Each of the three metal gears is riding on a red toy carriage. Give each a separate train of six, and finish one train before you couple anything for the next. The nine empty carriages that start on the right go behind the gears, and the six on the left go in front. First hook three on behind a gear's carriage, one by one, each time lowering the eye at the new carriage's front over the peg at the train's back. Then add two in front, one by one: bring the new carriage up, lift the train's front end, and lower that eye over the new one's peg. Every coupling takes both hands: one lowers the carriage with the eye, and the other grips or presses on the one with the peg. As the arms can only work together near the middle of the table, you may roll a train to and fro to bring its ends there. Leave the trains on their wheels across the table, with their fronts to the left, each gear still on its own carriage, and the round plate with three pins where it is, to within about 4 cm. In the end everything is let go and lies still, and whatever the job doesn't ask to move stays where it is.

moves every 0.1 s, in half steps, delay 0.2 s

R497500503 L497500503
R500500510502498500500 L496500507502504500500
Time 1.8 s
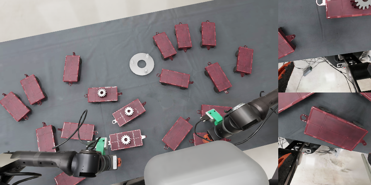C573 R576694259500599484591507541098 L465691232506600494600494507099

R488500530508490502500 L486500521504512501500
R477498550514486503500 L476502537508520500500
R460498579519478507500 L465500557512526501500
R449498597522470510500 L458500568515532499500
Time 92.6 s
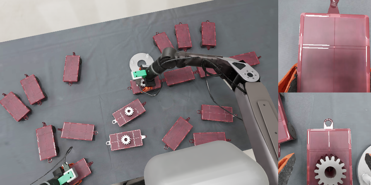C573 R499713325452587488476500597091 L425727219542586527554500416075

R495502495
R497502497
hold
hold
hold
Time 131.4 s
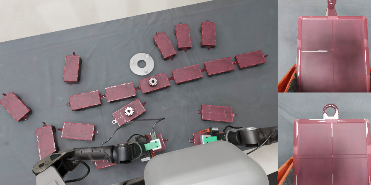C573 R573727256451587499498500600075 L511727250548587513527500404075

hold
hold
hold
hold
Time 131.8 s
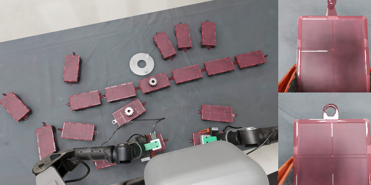C573 R573727256450587499498500600075 L511727250548587513527500404075

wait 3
R500492500
R500484500
R484470504500494498490
R471460509502490499490
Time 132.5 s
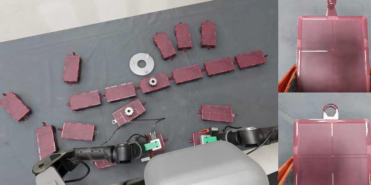C573 R572726255450586498498501600075 L511727250548587513527500404075

R437458520505482503490
R410462523503476503490
R393476525505472503490
R384484527507470506490
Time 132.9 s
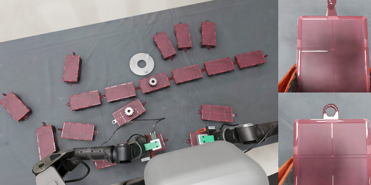C573 R568721256451587495493502600075 L511727250548587513527500404075

R409496519503480505490
R433500512503488505490
R468508506502494500490
R487514503
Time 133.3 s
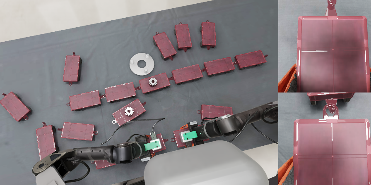C573 R549719259451586488477501597075 L511727250548587513527500404075

R496514501
R500514500
R502508500
R502504500
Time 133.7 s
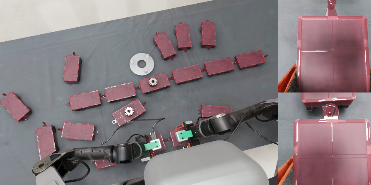C573 R546721260451586487476501597075 L511727250548587513527500404075

hold
hold
R500502500
R498500500
R496502499
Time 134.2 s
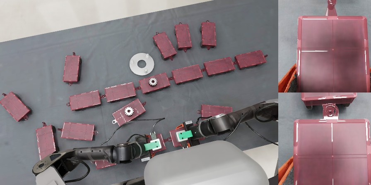C573 R546721260452587487476501597075 L511727250548587513527500404075

R496504499
R496510499
R498514500
R500514500
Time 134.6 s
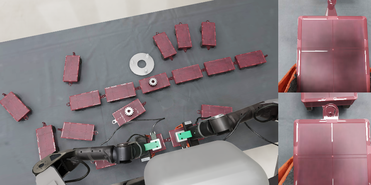C573 R545722260451587487476500597075 L511727250548587513527500404075

R500512500
R500512498
R499512498
R499508498
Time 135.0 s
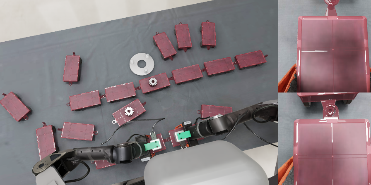C573 R545724260452587488476500597075 L511727250548587513527500404075

hold
hold
hold
hold
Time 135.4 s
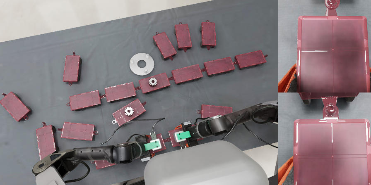C573 R545726260452587488476501597075 L511727250548587513527500404075

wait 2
R500504502
R498508501
R498508500500500502490
R499506498
R502506499
R504506501
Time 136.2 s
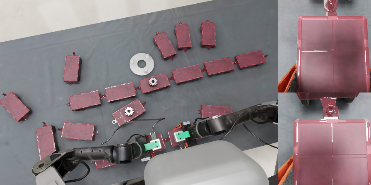C573 R544727260451586488475500597075 L511727250548587513527500404075

R504504501500502500525 L500498500500500500524
R504504499500502500525 L500498500500500500524
R506494499500500498517 L502486507504500499517
R504482499 L501474513506500499500
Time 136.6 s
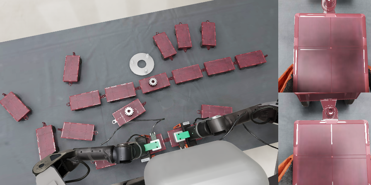C573 R544727260450586488475499597089 L511728249548587511526498404088

R507464506500502500500 L516460512505502497500
R511452513 L529450517505502495500
R543448535502510499500 L562448526507502489500
R567448554503516497500 L589452530508504483500
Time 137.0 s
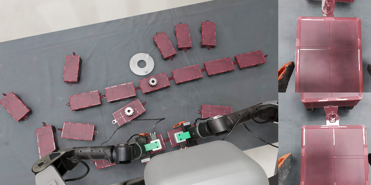C573 R544723259450585486475501597098 L512724249548587512527498404098

R602462581503526497500 L618466537509504480500
R623474596505532497500 L632478543510504478500
R641492605503538495500 L636482542510504478500
R645500604504538493500 L632486535508504477500
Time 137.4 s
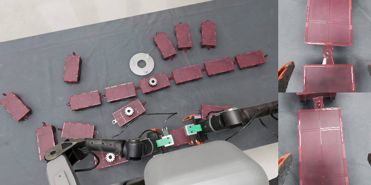C573 R556714268448585490483501599098 L528718255556582514526499404098

R625506586501532494500 L606488528507504481500
R603508569501526496500 L583488523506502485500
R566506541501518496500 L551490517506502491500
R538504520501510496500 L529492509503502495500
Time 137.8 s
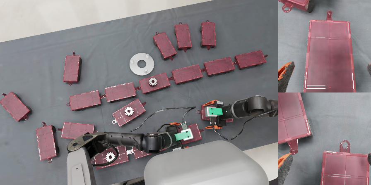C573 R578715285449586501503501600098 L550717261566573516525498403098

R517502506 L515490506
R507500504 L507492504
R506500501 L505490505
R504500501 L505492503
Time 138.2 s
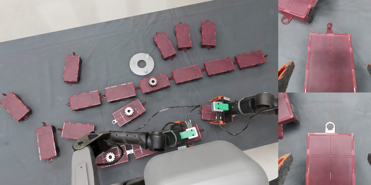C573 R584715289450587504508500600098 L554717263568572516525498403098

R504500501 L505492505
R504500501 L505490503
R504500501 L505492503
L503496503
hold
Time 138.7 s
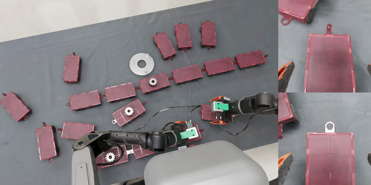C573 R585715289450587504508500600098 L555717262568571516525498403098

hold
hold
L500506502
L498512501
R500510500 L496526501500496502500
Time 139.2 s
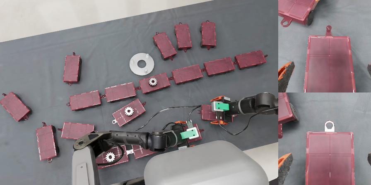C573 R585715289450587505509500600098 L555716263569571516524499403098

R500518500 L496538499
R497530497500502502500 L496542499
R495536497 L493542502500496500500
R494540492 L493534502500496500494
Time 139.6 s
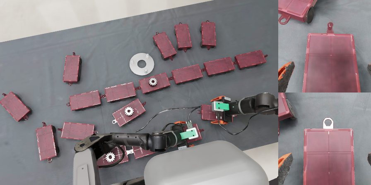C573 R586717290451587506510499599098 L556720263569571517525500403098

R492540492 L495528497498498501494
R492532492498498500494 L496514499500500502484
R491524494498498500494 L496508499498498501487
R491512496498498501484 L496506499498498500474
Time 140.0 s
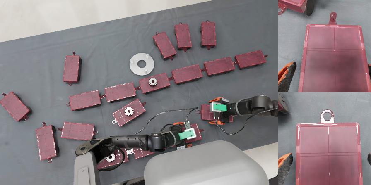C573 R586724290451587506511499599097 L555725263568571518526500403090

R493506496500498502487 L496506499500500500480
R493502496500498502475 L496506499500500502487
R493502496500498502480 L496506499498498501487
R494502499500498502488 L496504499498498500487
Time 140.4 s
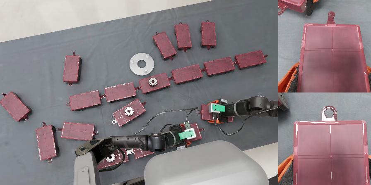C573 R586726290451587506511500599078 L556726263569570518526500403075

R494502499500498500488 L498504500
R496502499500500500488 L496506499
R495500497 L496504499
R497500497 L496504499
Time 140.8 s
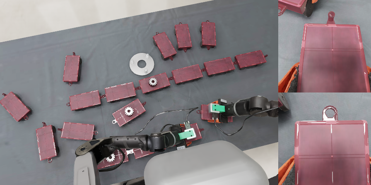C573 R586726289450587505510500599075 L556725263569570519526500403075

L498504500
L498504500
L498504500
L498504500
L496504501
L498502500
L498502500
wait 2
R502492499
R502484499
R514468501502496500490
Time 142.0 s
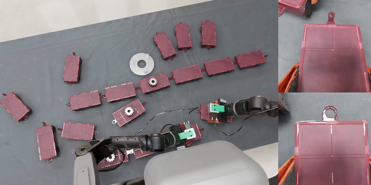C573 R585726289450586505511500599075 L556726263569570519526500403075

R526456504502494500490
R548456506504490499490
R562460501504484499490
R562474493505482497490
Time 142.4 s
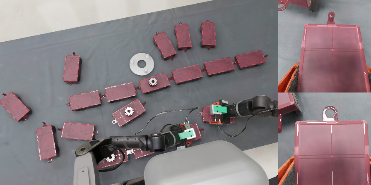C573 R586722286449586501505502600075 L556726263569570519526500403075

R552486488505482497490
R527492476502480499490
R508494467500478498490
R485496461500480500490
